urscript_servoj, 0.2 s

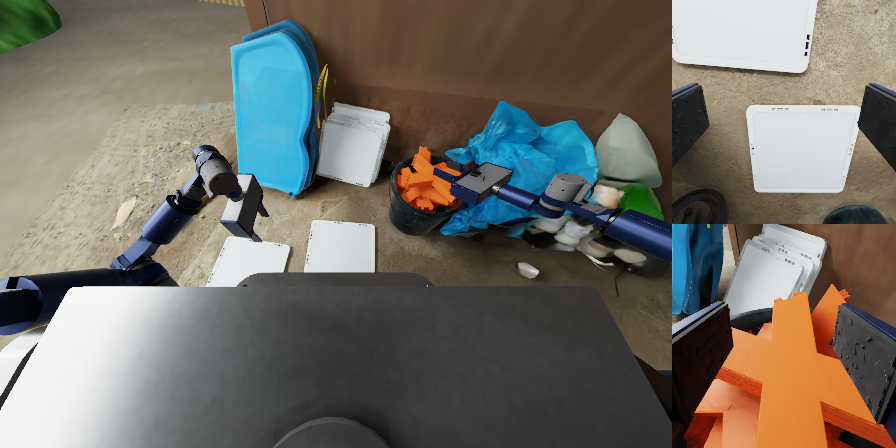R joints -49 28 23 -88 -16 -7 81, 638 -369 341, 78 51 -37, 55 -83 1, 55. L joints -112 -83 136 -107 -25 115 -139, 449 244 275, 0 -5 -100, 100 -8 1, 86. Torso joints 13. Base. Camera 119 -2 906, 47 0 -88, 0 -100 0
servoj([-0.8630, 0.4871, 0.3954, -1.5421, -0.2815, -0.1178, 1.4172]) # right
rq_move(90) # right
servoj([-1.9599, -1.4500, 2.3652, -1.8744, -0.4311, 1.9985, -2.4263]) # left
rq_move(0) # left
set_torso([0.013])
set_base([0.000, 0.000, 0.0000])

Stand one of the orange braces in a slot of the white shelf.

rq_move(94) # right
set_base([-0.003, -0.004, -0.0004])
